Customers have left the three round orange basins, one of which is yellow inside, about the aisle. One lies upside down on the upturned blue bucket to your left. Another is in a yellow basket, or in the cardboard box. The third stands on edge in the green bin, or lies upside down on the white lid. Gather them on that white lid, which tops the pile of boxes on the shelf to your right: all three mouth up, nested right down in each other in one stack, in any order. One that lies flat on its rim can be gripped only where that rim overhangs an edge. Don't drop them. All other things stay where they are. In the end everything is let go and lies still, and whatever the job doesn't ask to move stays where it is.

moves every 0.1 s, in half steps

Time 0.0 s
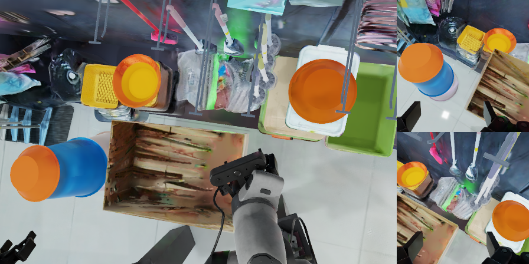C602 R482713234484586549593497536088e519673086 L312717170483587546593499536088e382671036

R510512499493510505500 L487522505496496485500
R521524496487522513500 L475544509493492473500
R543544493471542523495 L450584517488486446488
R559560490460556532494 L427614526486480428488
R572570490454566537492 L408634534487476414482
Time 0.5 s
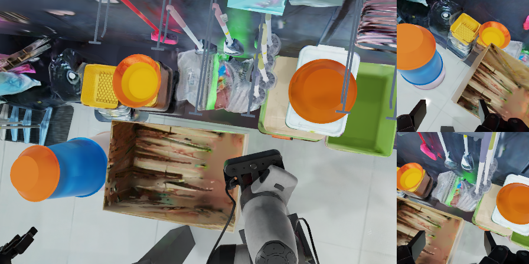C602 R487720233483590541598511517083e516670087 L307729170503591542587477544076e374663044

R574574490451572541500 L397646541491472411492
R574574490451574541493 L393650543499468415483
R572570490449574543500 L391650541506466422492
R572568490449574543492 L396640531515462437486
R571566492449574545500 L401630524519458450493
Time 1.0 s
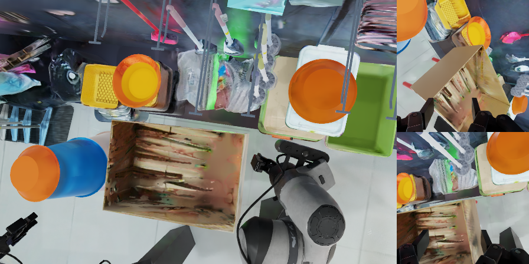C602 R501735230473593523588534466073e508662095 L292757174539575553550434556055e347647073

R573564494449574545492 L412616515524456462488
R573564496449574545500 L423606510529456471494
R573564498449574545493 L429600504532454479489
R574564500449574545500 L432600501534452486494
R576566504449574547492 L434606499533448491487
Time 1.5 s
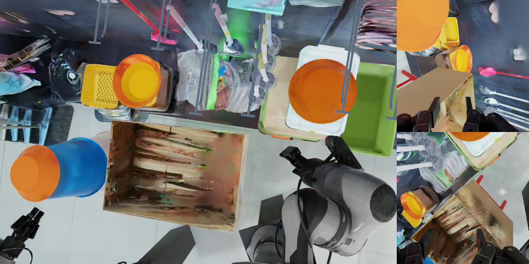C602 R512747228457589514554538425064e506653108 L282773175532554578518416551040e337647102

R578566508447574547500 L438612493535444496493
R579570514447572547492 L443618486536438498492
R582572519447572547500 L450618483538436500500
R584576523447570547492 L454614481540432504500
R588578527447570547500 L456610479540430506500
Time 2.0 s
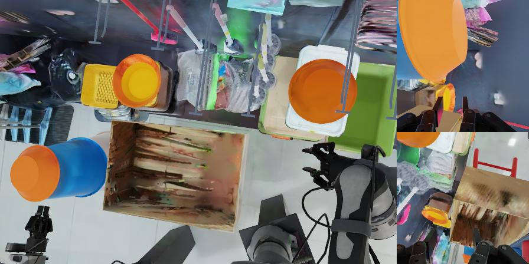C602 R526762229436575515498518402052e511646136 L270795173492530595496405530031e320665132

R591582532447570547493 L458606479537428510500
R593586536447570547500 L460602478535426512500
R596592540449568549492 L468584478531436513500
R598598545450568551495 L474566481525446513500
R601606551450564555491 L479536488517466510500e428568474
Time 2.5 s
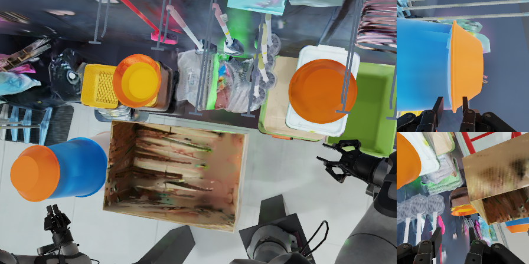C602 R540777234424559529453482413041e519652172 L266812170452512587492401509031e303687141

R603612555450562557495 L478514496509480507500e446530460
R604618563451558561492 L476494499507490507500
R601624571453556565495 L476482499505494507500
R600626577456552572495 L485484504503498506500
R600626581460550574500 L497484510e480488464
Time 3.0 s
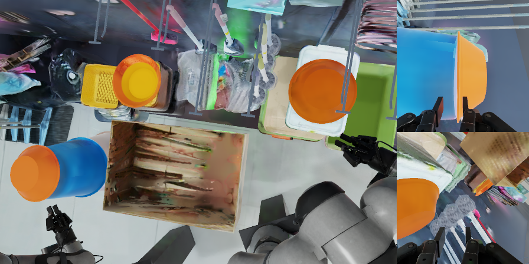C602 R557798244421540546439440448032e537678198 L264814169447509584493400506031e297691137

R601626585463548579500 L501486510e480486460
R603624586465548581500 L498488504
R601622587469546583500 L494492495
R599620589473544584500 L496496498
R595616589477542584500 L504502502
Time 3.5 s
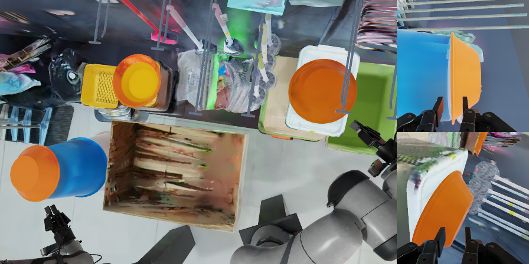C602 R574822259427516567465408483032e558712200 L263812169446506584496400504031e294690132

R591612590479542584500 L508506505e494492481
R576592577486534573500 L508506503e492494479
R563572565491528561500
R545540545496516540500 L496500496
R535514530500508522500 L496500496
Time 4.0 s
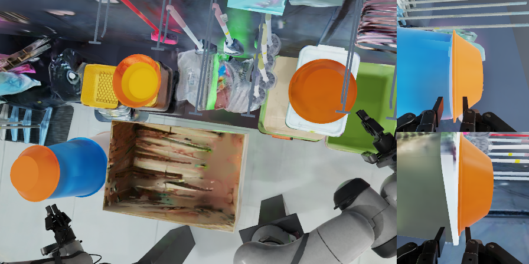C602 R583838269440498580500400497032e565739192 L263813169447507584495400505031e293690130

R526496521501502510500
R522488516
R519486514
R515488510
R512492505
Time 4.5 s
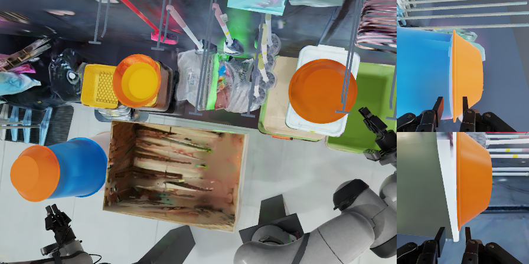C602 R585838272440496580503400497032e565742190 L263813169447507584495400505031e293689129

R508496501
hold
hold
hold
hold
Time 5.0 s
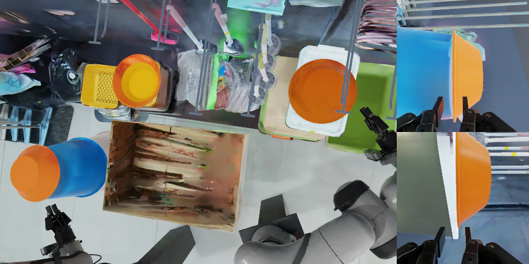C602 R586838272441495581504400496032e565743190 L263813169447507584495400505031e293689129

hold
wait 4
R491500511 L493502509
R484498520 L486502519
R472496537 L476504534
R465496549 L467504545
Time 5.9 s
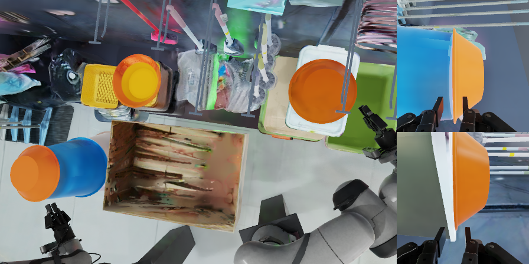C602 R585837273441493580505400495032e565743190 L263813171447507585495400505031e293689129

R465498549 L465504545e499494492
R469502545496502496500 L466504539e495494487
R478502534494502495500 L469504529
R485502525494502495500 L474504519
R492502515494504495500 L481504510
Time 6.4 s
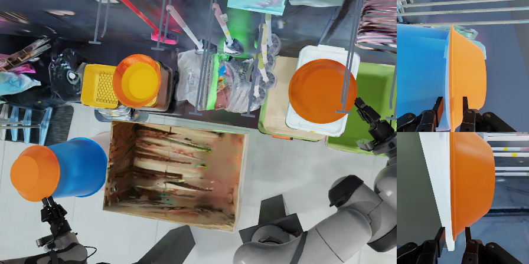C602 R579837281440492579506400494032e563743194 L258813178448507585495400505031e293688128

R497502508494504495500 L489506507
R499502506494504495500 L492506503
R500502504494504495500 L492504503
R500502504494504495469 L492504503498494500469
R498502504494504495469 L492504503498494500469
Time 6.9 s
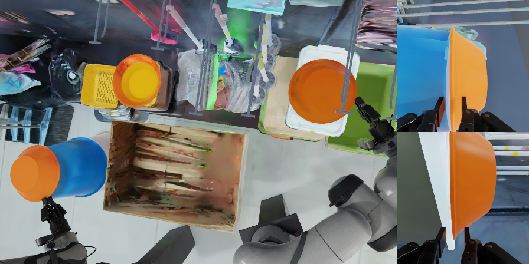C602 R579837282440493580505400495025e563743194 L257814178448508585495400506023e293688128

R496502502496502496472 L494502503500496500472e498500496
R494502501498502498481e504484500 L495498506500498500481e498500496
R494502499498500498489 L497496506502500500490
R496502498500500498493 L496496504502500500491
R499500494500498500493 L496496504502500502491
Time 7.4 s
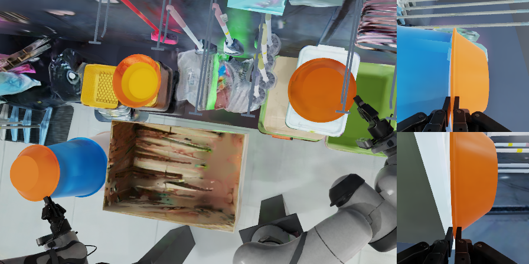C602 R579837283441495581504400496008e563740195 L257814178447508584494400506008e293688127

R499500494500498500493 L496496502500500502491
R501500494
R501500494
R502500496
hold
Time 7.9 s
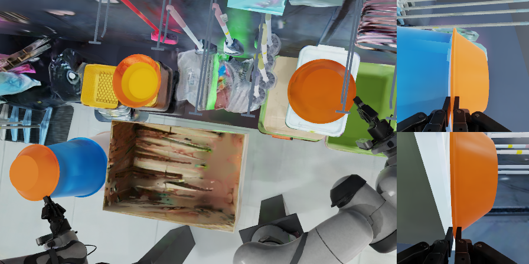C602 R578837282441495580504400496008e563740194 L257814179447508584495400506008e293688127

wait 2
R502490502 L498484498
R502480502 L498470498
R502456500 L500432498
R500432498 L506404497
R499402492 L517390494e564386451
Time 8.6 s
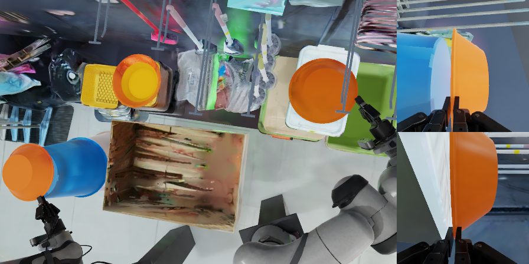C602 R580833282441495580503400496008e564735194 L254806180446506584498400506008e296682125

R496380485 L523386490501500494491e574382446
R492382481 L525418489503500492491
R488394479 L528450487503502492491
R486428480 L529480489503502490491
R486458484e498452498 L529498493503504490491
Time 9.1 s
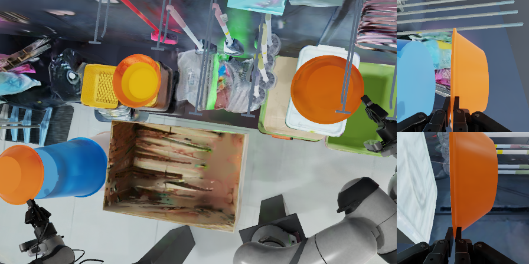C602 R580816281441495580503400496008e564720195 L254793179445507583499400507008e304669119

R487480487e498474498 L526504497503504490491
R491490491 L522504498503504492491
R496492496 L518502498503504494491
R500492498 L512500499
R502490500 L506498499
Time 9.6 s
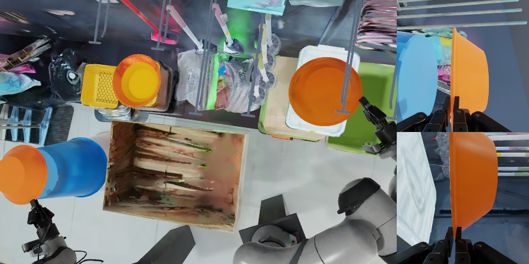C602 R578816279440496580503400497008e564717195 L257794179447508584495400506008e304669119

R502490502 L500496498
R502492502 L498496498
R502494500 L496496498
L498496498
L498496498
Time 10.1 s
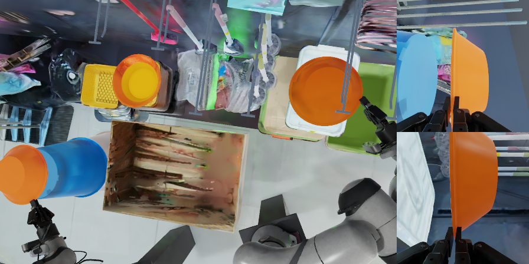C602 R578814279440495580503400496008e564716195 L257794179447508584495400506008e304669119

hold
hold
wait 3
R496488498511502491493 L513494511509504489491
R489476493520504480493 L526490523516510478491
R478454484538508464493 L546482541529520457491
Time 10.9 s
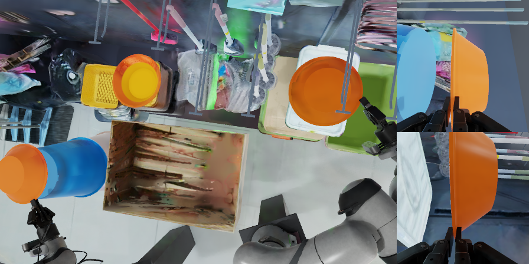C602 R578813279441493580498401489008e564715194 L259793180450507586488401501008e304668118

R469434475552512449493 L562474555536526444491
R461418470559514440493 L572466564541530432491
R457412467563518436493 L575462568542532426491
R455410469563520434493 L575460566539534422491
R453410469566522433493 L576462564535536419491
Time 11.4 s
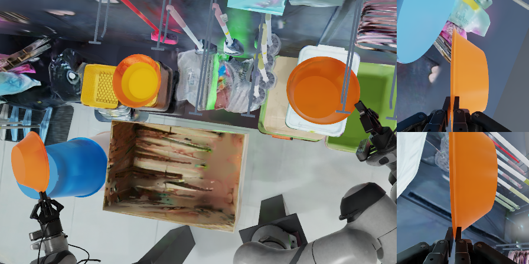C602 R571799274443482580461420455008e563706193 L274787191471502596445418485008e306667118

R453416469564522430493 L574464562529538417491
R453422467564524430493 L572468560525538416491
R453432467560524428493 L570476558517538415491
R453442467558524428493 L571482554511538415491
R451456465554522423493 L571488550503540414491
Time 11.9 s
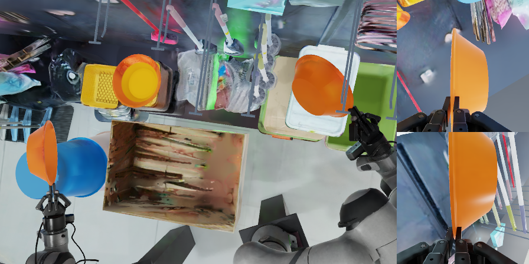C602 R564787268446474580426469440008e561696191 L291781200496496600408462495008e307665117

R450468464551520421493 L571492548497542413491
R450486464547518417493 L570498544489542414491
R450500464543516414493e485458488 L572500540483544416491
R451520465540516412493e485464492 L575502536476544419491
R453536465536514411493 L577504534472546421491
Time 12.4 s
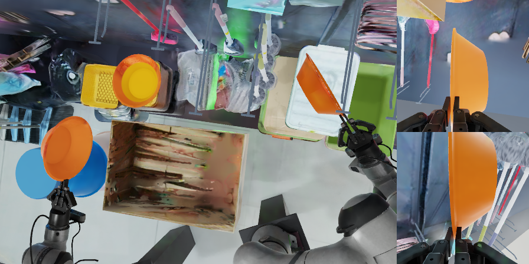C602 R556785263445476580417523450008e559691189 L305779204519496598403513519008e308665118

R455548467532514409493 L579506533466546424491
R455556467532514409493 L583508531464548426491
R455562465530512409493 L585510529457548429491
R457568465530510409493 L588512527453550433491
R459574465528510408493 L590512524449550436491
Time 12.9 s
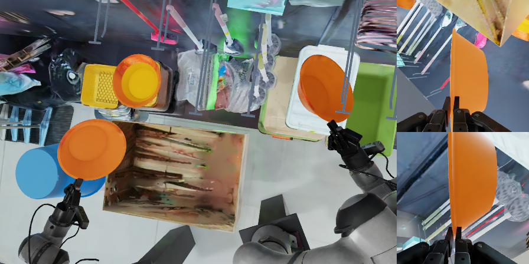C602 R548795257445488583442577473008e557689190 L323779206549500587435567537008e310664120

R461578466528510408493 L590512520446550438491
R465586466528510410493 L589510516442550441491
R467592468527510412493 L589510514440550443491
R475600473522508426493 L587512511437550447491
R482606478517504439493 L587512511435548449491
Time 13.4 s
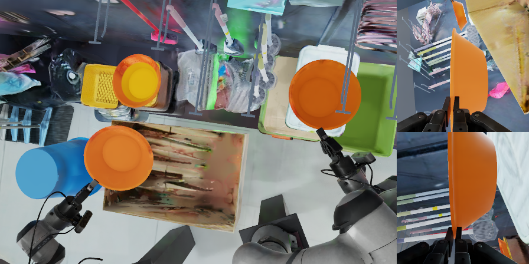C602 R542806252449499586483598492008e557690192 L339779204573502568474594524008e312664124

R491600487510502461493 L575512514444542458491
R499590494505500474493 L563514517453534465491
R506574501502498484493 L538514520472522477491
R508560505499496490493 L518512520486512484491
R509544509499494492493 L506510521495506489491
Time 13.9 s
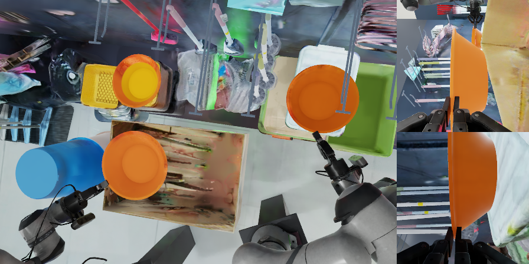C602 R540818249451502587498600496008e559698194 L350780203586504551496600499008e314666129

R507532509499494494493 L502506520499502492491
R505526509499496494493 L500504522501502494491
R503522506499496494493 L500502522
R503522506499496494493 L500502520
R503522506499496494493 L502502514
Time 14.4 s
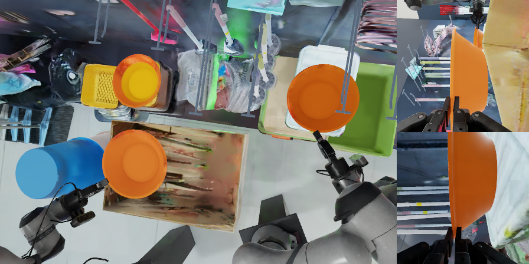C602 R540819250451502587499600497008e559700195 L350780205586502551498600498008e313667130

R504522504498496496493 L503502508
R502518502 L502502504
R500512500
R500506498
hold
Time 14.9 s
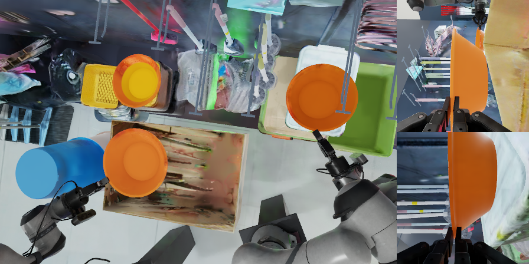C602 R540822250449504586501600496008e559702196 L351781206586501550499600499008e312669131

R502498498
R502496498
R502496498
R502496498
R500496498
R500496498
R500496498
R500496500
R500496498500500500514
R500496498
R500496496500500500520
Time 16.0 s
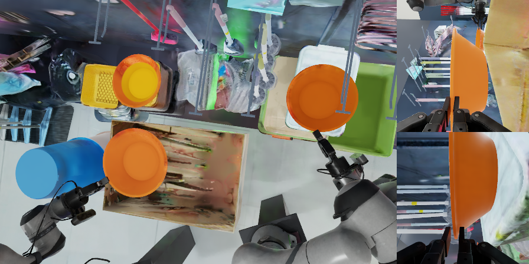C602 R541822250449504586501600496016e559702196 L350780206586502550499600499008e312669131

R503496494500500500511
R513494473500500500511
R523494454500500500507
R509484437498492500508
R489474430496486498500
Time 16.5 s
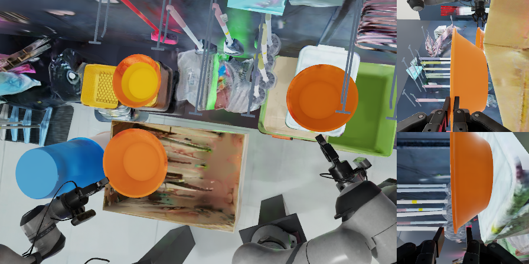C602 R543823246449505586502600495035e560702195 L351780205586502550499600499008e312668131

R429454448490472495500
R377438469485460492500
R333428486481450488500
R308426493478444482500
R300424493478442480506
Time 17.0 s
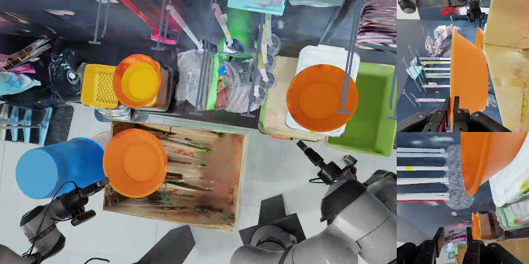C602 R525815240432512572508599490035e550689198 L351780205586502550499600499008e312668131

R302422487478442480506
R309420480480444480506
R317422476480446478500
R322422473482448476500
R324422471484448476500
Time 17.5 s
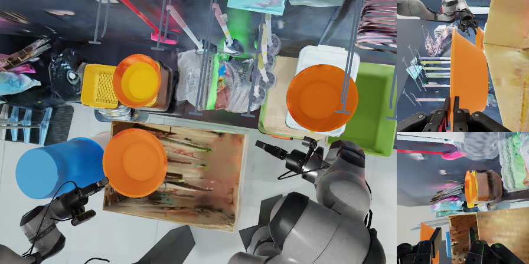C602 R488802239413527541524596486042e525667197 L350780205586502551499600499008e312668131

R326422469487450474505
R328424468489450473505
R331424466493452469505
R333426464495454469500
R335426462497458468500
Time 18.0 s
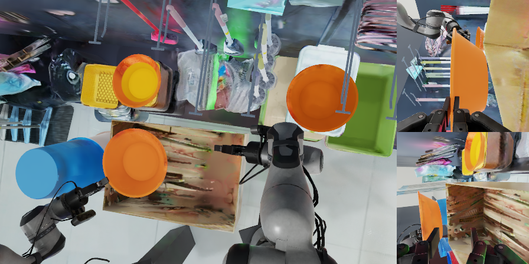C602 R454789236409541509541591493048e504652181 L350780205586502551499600499008e312668131

R337426462500460466500
R341428463504464466500
R343428463506468466500
R370438474507474471500
R393448483507482477500
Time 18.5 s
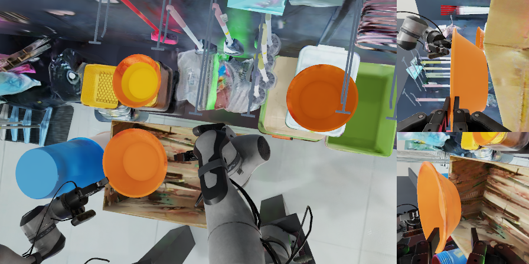C602 R422776228419557489557582508048e493646162 L350780205586502551499600499008e312668131

R440468494504490484500
R474486503501496490500
R497498508
R503504510
R501504510
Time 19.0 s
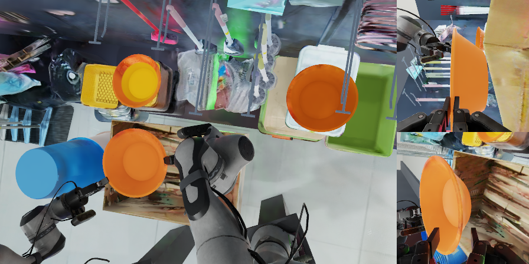C602 R414772226423562487561578513048e491645157 L350780205586502551499600499008e312668131

R501504510
R499502510
R497502508
R497502506
R498504502
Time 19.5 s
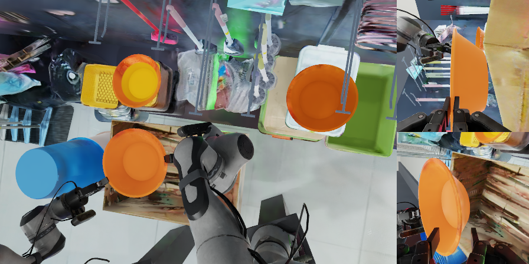C602 R415772227424563487562578512048e491645157 L350780205586502551499600499008e312668131

R498504500
R498504500
hold
hold
hold
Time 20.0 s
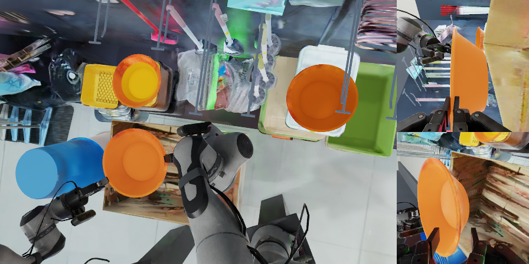C602 R414773228424563486562577512048e491645159 L350780205586502551499600499008e312668131

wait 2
R486512499
R472526499500500502500
R454542497500500504492
R438556499499502506492
R440554500499502506493
R448548498
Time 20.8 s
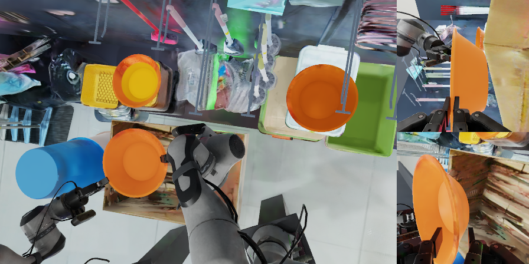C602 R407779226423563485562578511040e489647166 L350780205586502551499600499008e312668131

R466530502
R477516506
R487504507504502504460
R491500505504502502460
R494500503504502502462
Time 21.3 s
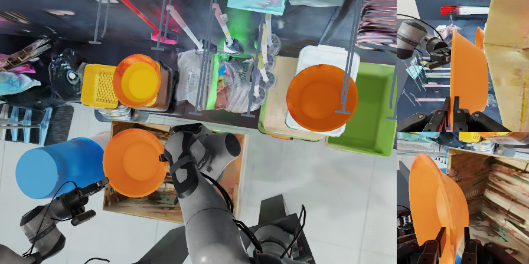C602 R405782227423562485561578510029e487649170 L350780205586502551499600499008e312668131

R494500501504502502472
R494500499504500502481
R496500498502500502488
R498500496500500502489
R498500496500500500489
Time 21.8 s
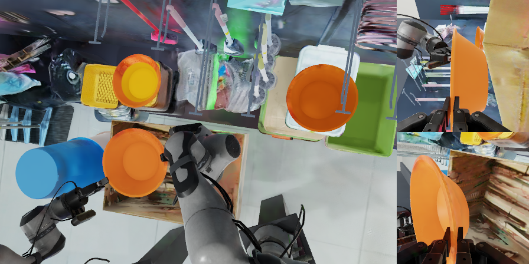C602 R404782227422562486561579511012e487649171 L350780205586502551499600498008e312668131

R498498496
R498498496
R498498496
R498498496
R498498496
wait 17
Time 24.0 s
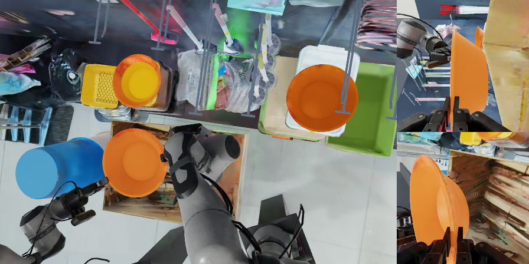C602 R404782227423562487561578511012e487648170 L350780205586502551499600498008e312668131

L502498498500500500514
hold
L498498496500500500525
R505498507 L488500495500500500517
R531500509500502502490 L464500480500500500515
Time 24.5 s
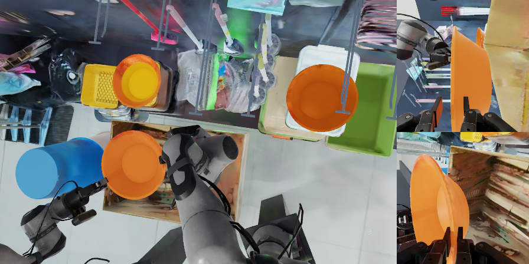C602 R403782225423562485561578511012e487648170 L352780205587501550499600499034e312668131

R559504512498506502490 L439502467500498500506
R616510510496510502490 L422502459500498500505
R662516509496512500490 L408500458
R697518505498514500490 L423500468
R709516500498516500490 L444502480
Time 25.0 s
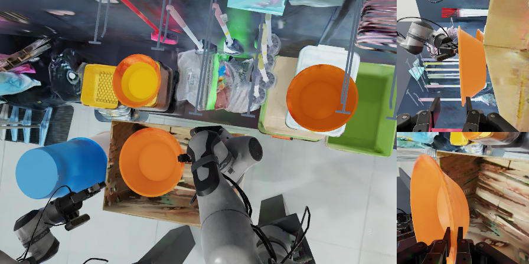C602 R423786226422562488562578503012e491647168 L344780200587501550499600500040e310668128

R710514494500518500490 L463504488
R706512488500518500490 L471504493
R701510485502520500490 L473504493
R699510483502522500490 L473506493
R699510483504524500490 L475504493
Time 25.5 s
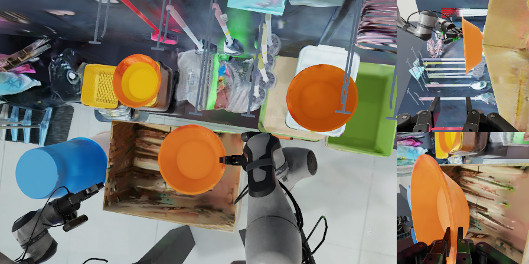C602 R460789224422563498563578492012e501646164 L342780199587502550498600500040e310668128

R699510483504526498490 L478504496
R699510481506528497490 L486504499
R699510481506528497490 L494504499
R699510481507528495490 L500504502
R701510481507530495490 L504502502
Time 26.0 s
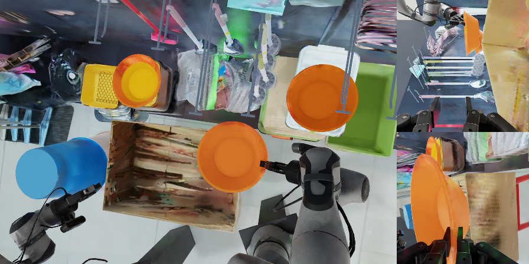C602 R496792221425565514562576481012e509646162 L339780199586501551499600499040e309669127

R704512490507530493490 L504502502
R708516494505532490490
R708522508503534490490
R707526520503536490490
R696530551501542494490
